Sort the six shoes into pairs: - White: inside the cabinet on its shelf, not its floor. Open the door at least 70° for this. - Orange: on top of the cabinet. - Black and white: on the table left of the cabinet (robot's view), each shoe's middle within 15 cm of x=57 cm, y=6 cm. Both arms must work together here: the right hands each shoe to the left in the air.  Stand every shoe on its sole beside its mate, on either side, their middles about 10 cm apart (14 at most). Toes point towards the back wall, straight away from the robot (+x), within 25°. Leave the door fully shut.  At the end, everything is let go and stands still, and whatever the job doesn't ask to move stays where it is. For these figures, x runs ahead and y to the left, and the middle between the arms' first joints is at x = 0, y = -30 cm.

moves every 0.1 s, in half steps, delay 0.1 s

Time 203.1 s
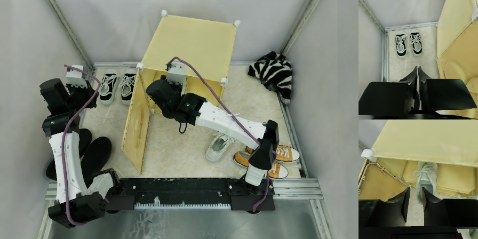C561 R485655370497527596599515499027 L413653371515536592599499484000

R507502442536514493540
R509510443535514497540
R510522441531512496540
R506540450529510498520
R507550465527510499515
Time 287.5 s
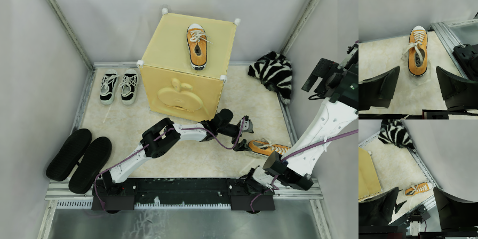C561 R615632350543565562582499443085 L581712341596515475475501403085

L499508496
L499510496
L497510495
L497510495
L499508496
L499508496
L498508498
L498508498
L498506500
L498504500
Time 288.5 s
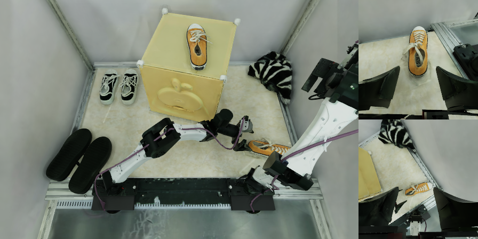C561 R615632350543565562582499443085 L581713341596516475475501403085

hold
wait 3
L513524496497502504500
L526548491495502507500
L547566491495502507500
L561566490495500507500
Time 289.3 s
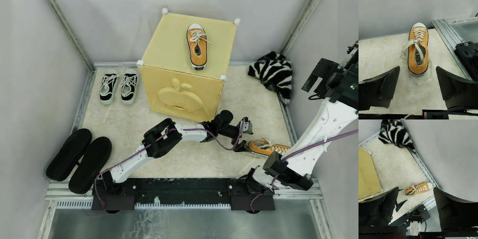C561 R615632350543565562582499443085 L583720342595518475475498403085

L552534486
L553514478
L555504478
L562502484503500494500
L556516485
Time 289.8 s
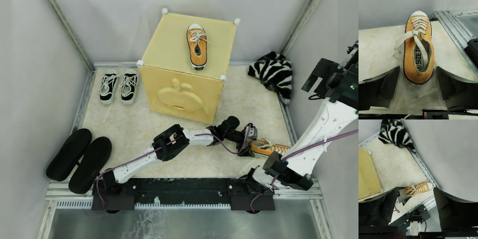C561 R615632350543565562582499443085 L592729339595519473474497404085

L542522484
L531522486500498502500
L521522486
L513522486499498506500
L509522487498498508500
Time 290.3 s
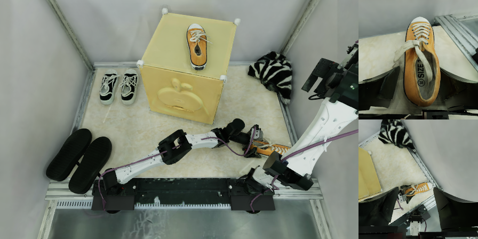C561 R615632350543565562582499443085 L598730339595515473473500404085

L504520489498498508500
L504516491499498506500
L504512493501500504500
L504512493501500504460
L504512493501500504460
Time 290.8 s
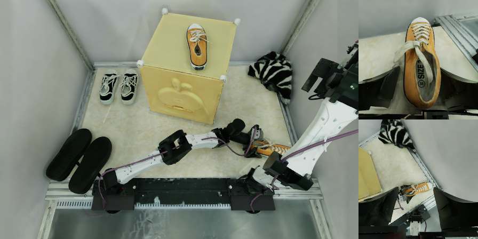C561 R615632350543565562582499443085 L598730338595515473472500404075

L504512493501498504460
L503512494501498504460
L503512494501498504460
L503512494501498504460
L487490506512498500490
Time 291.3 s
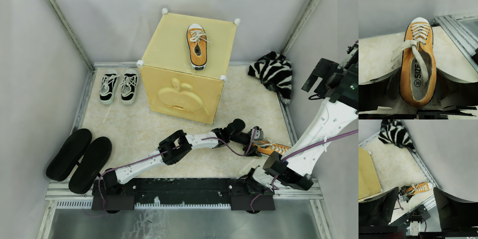C561 R615632350543565562582499443085 L598730338595516473472499404069

L470466517523496496490
L453460523538496495490
L441456531548496493490
L447454530557498489490
L459452524560500483490
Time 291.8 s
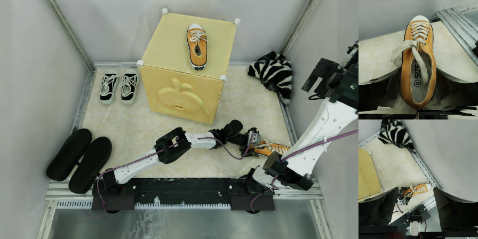C561 R615632350543565562582499443085 L592729338596520478475516405069

L465450522563502480490
L468448520565502478490
L467448524565500478490
L469446524565500478490
L468446526565498478490
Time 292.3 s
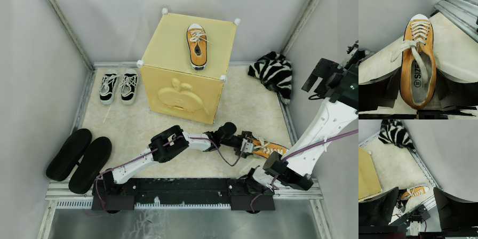C561 R615632350543565562582499443085 L587726339597517481475549417069

L466446528565498478490
L464442530565496478490
L464440530566496474490
L463438533567496472490
L462436537565496472490
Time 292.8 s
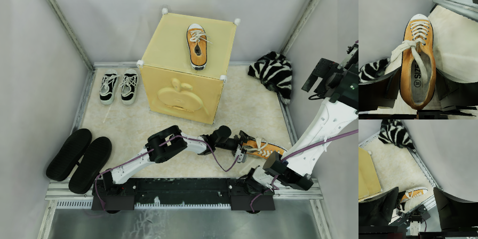C561 R615632350543565562582499443085 L582722339598514484479577439069

L464440538556494474490
L466442540547492477490
L467444542539492479490
L472448541528492483490
L474454538519494487490
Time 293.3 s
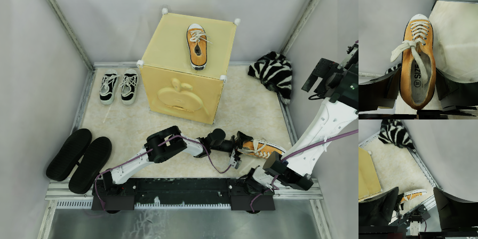C561 R615632350543565562582499443085 L579720339599509485486591461069

L477460532512494490490
L477462532510494492490
L479462533506494491490
L479462533504494493490
L479462533502494492490
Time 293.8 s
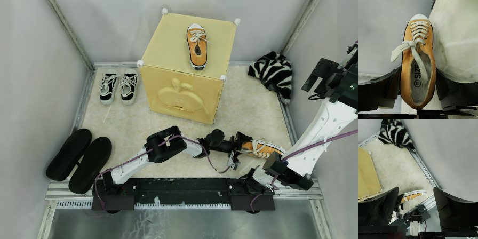C561 R615632350543565562582499443085 L579720339599508485487593466069

L479462533502494492490
L481462533502494492490
L484462529502496492490
L491462523502496492490
L498462508502500492490
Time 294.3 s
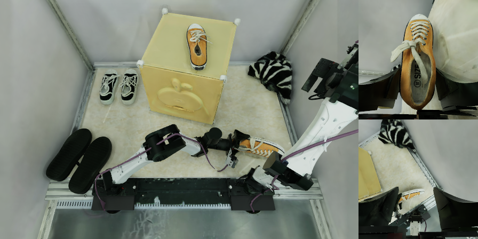C561 R615632350543565562582499443085 L576720343599509489488593466069

L505462493502502492490
L511464486502504492490
L511464486502504490490
L511464488504504491490
L507464493504504491490
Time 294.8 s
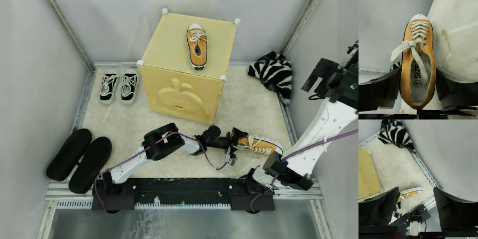C561 R615632350543565562582499443085 L575720344599510490487593464069

L507464493504502491490
L507466495504502491490
L507472495504502491490
L507480495504502493490
L505488495503502494490
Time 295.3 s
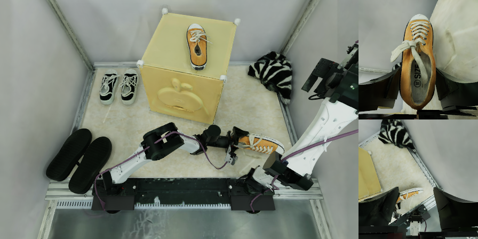C561 R614632350543565562582499443085 L575717345599507490489593465069

L505492495
L505494495
L505496497
L504498499
hold
